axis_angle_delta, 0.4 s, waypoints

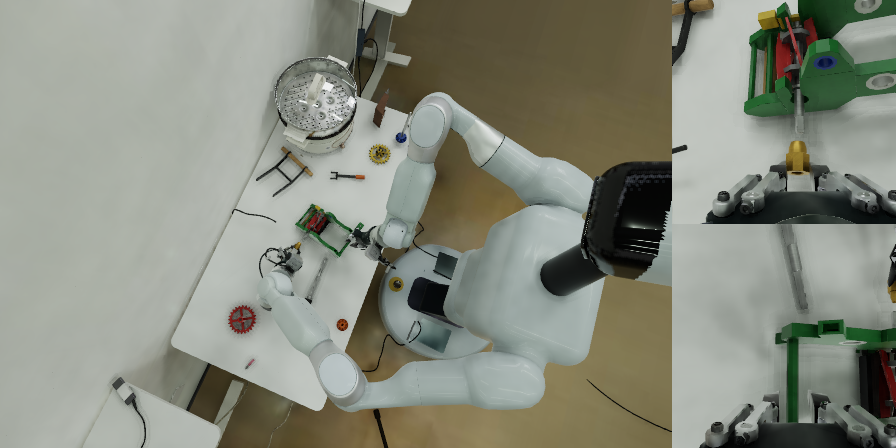R 435 -20 49, 45 14 -88, 87 -27 40, 26. L 611 71 42, 11 -55 -83, -92 26 -29, 20. Camera 390 213 1336, 9 -21 -97, -93 -37 0

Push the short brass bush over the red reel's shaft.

right position: 0.4 0.2 -1.0; rotation: -0.04 0.18 0.98 0.2; gripper: 2.7
left position: 0.0 0.0 0.0; rotation: 0.69 0.21 0.69 0.1; gripper: 0.0
